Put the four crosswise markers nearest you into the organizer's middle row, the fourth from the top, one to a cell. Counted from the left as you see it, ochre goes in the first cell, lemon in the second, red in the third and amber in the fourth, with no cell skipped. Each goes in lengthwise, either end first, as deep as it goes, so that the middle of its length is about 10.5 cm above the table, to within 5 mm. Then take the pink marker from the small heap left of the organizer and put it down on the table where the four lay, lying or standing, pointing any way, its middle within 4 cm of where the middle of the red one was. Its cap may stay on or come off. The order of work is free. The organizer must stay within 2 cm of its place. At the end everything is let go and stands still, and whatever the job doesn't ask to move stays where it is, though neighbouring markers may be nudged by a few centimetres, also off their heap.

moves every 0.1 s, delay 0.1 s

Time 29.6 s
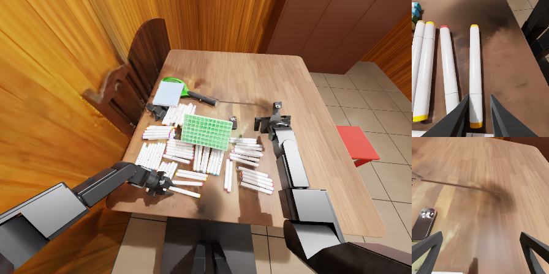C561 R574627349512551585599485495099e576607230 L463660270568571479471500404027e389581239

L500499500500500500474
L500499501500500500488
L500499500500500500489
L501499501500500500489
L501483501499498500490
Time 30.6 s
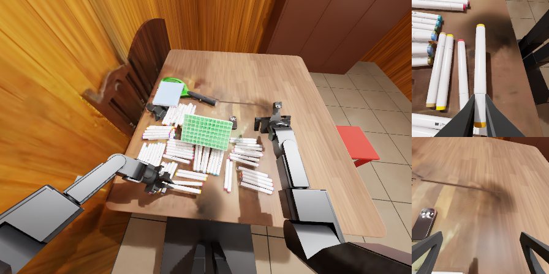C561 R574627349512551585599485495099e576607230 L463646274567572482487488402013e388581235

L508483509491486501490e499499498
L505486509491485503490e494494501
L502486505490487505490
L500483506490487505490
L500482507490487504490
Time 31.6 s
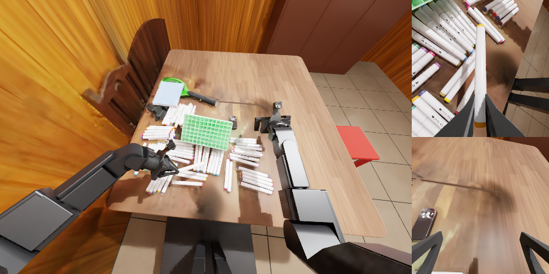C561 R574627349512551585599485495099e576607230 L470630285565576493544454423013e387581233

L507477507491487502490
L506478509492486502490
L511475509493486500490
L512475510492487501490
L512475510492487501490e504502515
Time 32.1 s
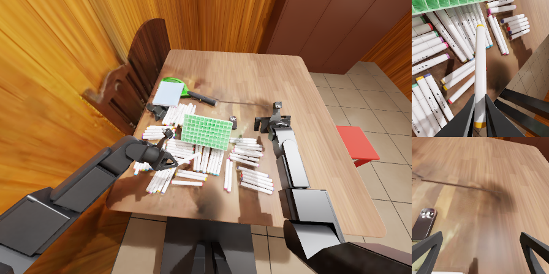C561 R574627349512551585599485495099e576607230 L470623289560580494567445450013e389583234

L511473514494486501490e502498521
L509474510493488502490
L509476508492488502490
L513476510492488501490e506498528
L513475512494487501490e504492534
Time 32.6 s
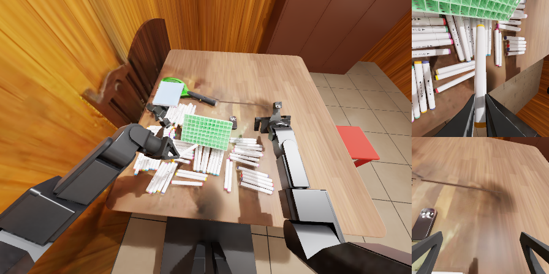C561 R574627349512551585599485495099e576607230 L474614295558582497580443483013e393584242

L508476511493488503490
L508478509492488503490
L512478511493488502490
L513477510493488501490e507484540
L509479511493488502490e504479541
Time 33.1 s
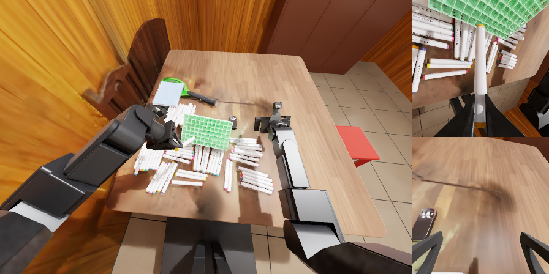C561 R574627349512551585599485495099e576607230 L478605300554584496583447518013e398582258

L503481513494490505490
L504488513495491503490
L509494512496493502490
L507502511497495501490
L503507514498497501490e502494509
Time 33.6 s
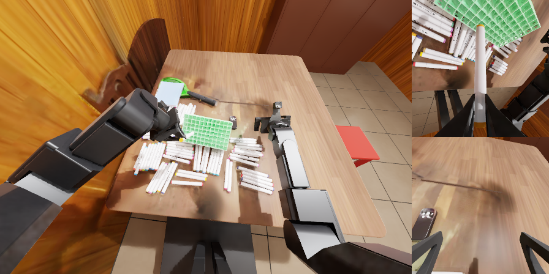C561 R574627349512551585599485495099e576607230 L480599305551586496582454534013e401576271

L501511513e499494505
L497509516
L497507509
L499507507
L501507507
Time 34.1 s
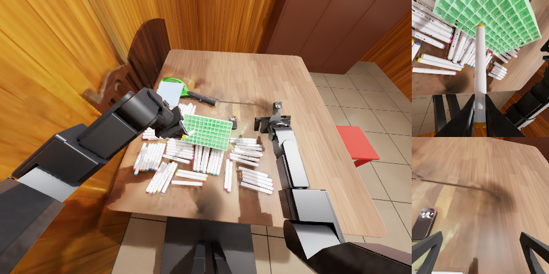C561 R574627349512551585599485495099e576607230 L481603309550587497582454536013e402576273

L501508506
L501505504
L501505504e498497502
L501506505e499497502
L498507506
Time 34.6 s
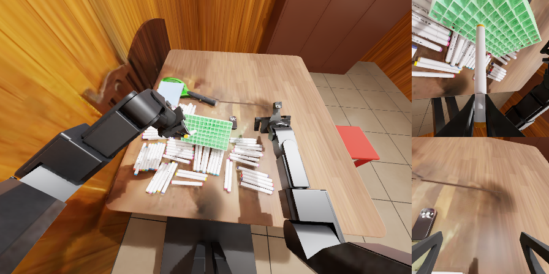C561 R574627349512551585599485495099e576607230 L482606311551586495581454536013e403576273

L497505508
L498503505
L499501503
L500500502
L500500502
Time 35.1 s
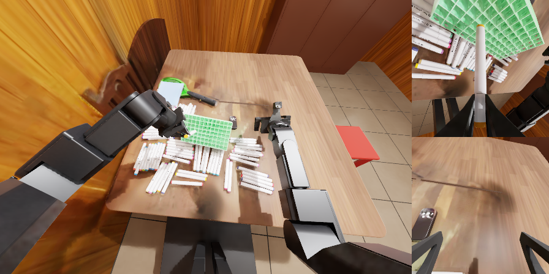C561 R574627349512551585599485495099e576607230 L482607312550586496581455537013e403576273

L500500502
L500500502
L500500502
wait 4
L501501502
L502502504
L502504504
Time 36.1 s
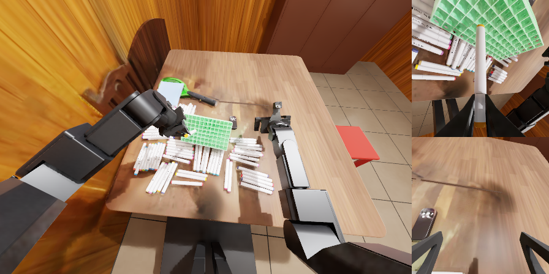C561 R574627349512551585599485495099e576607230 L482608313550586496581455536013e403576273

L501505504
L500503502
hold
hold
hold
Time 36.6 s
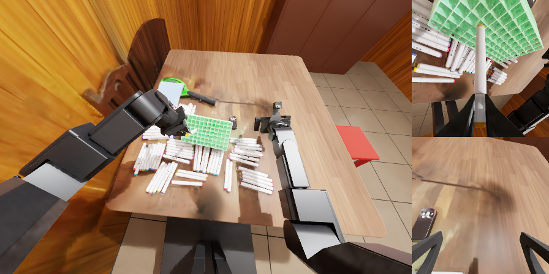C561 R574627349512551585599485495099e576607230 L482609314550587496581455536013e404576274

L501501500
L501502500
L501502500
L500502500
L500503501
L500503501
L500503500
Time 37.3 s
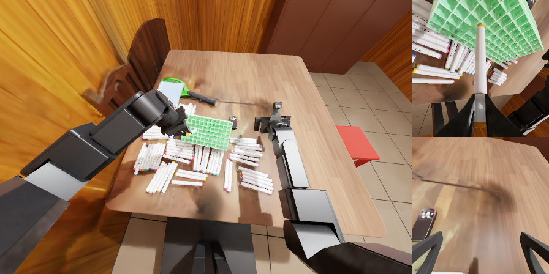C561 R574627349512551585599485495099e576607230 L483610315550587496581455536013e405576274

L501503500
L501502499
L500502499
hold
hold
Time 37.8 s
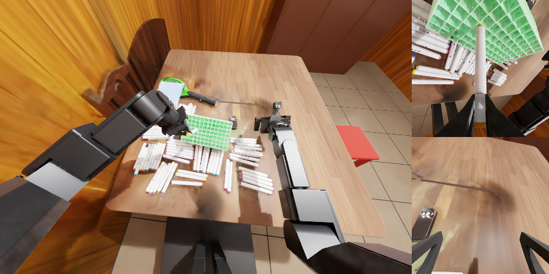C561 R574627349512551585599485495099e576607230 L483610315550587496581455536013e405577274

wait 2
L500504502
L500507506
L501511508500500499490
L502512509
L502515508
L502516509
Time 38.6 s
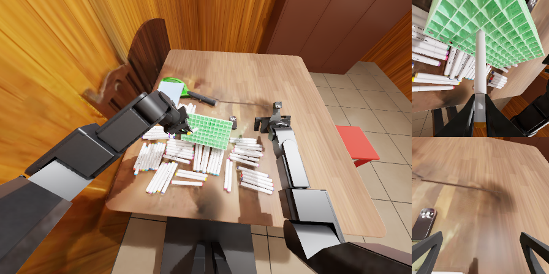C561 R574627349512551585599485495099e576607230 L483614320551586497581453535013e406578274

L503517510
L503518511
L502517510
L502514508
L501510506
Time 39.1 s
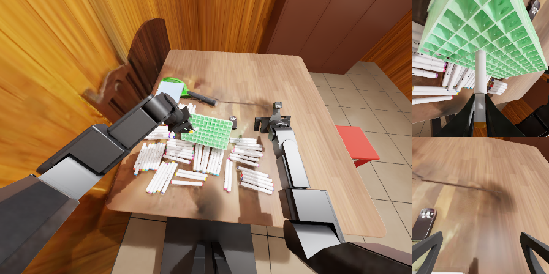C561 R574627349512551585599485495099e576607230 L485621326551586497581453535013e410579275

L502508505
L502507504
L502508504
L501507503
L501507503
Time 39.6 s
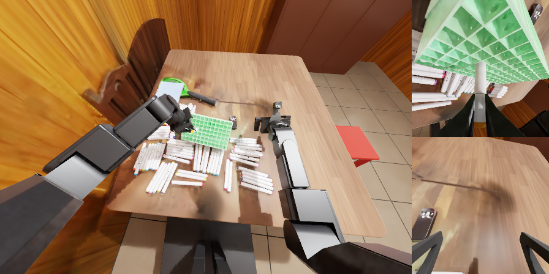C561 R574627349512551585599485495099e576607230 L486625328551586497581453536013e412580276

L500507503
L500506502
L500504500499500501516
L500502499499500501516
L500501499499500500513
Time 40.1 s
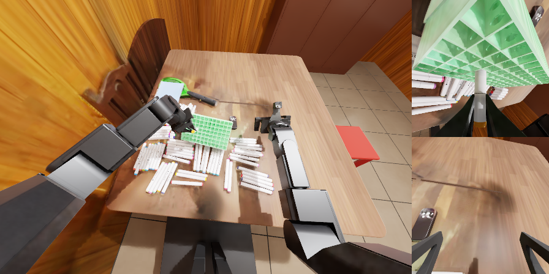C561 R574627349512551585599485495099e576607230 L486627329551586496581454536025e413580276

hold
hold
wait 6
L495487495
L491475489
L489472487505505499500
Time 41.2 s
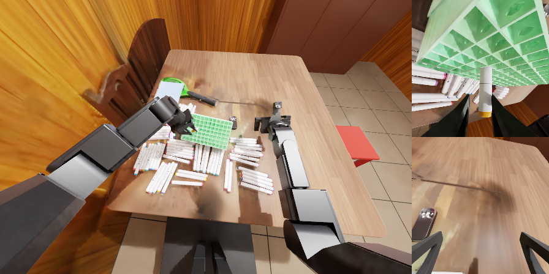C561 R574627349512551585599485495099e576607230 L486625326551586493581455538027e411580276

L485476488508507499500
L483489486509509500500
L488497482510512499500
L489506478510513499500
L487512476510515499500
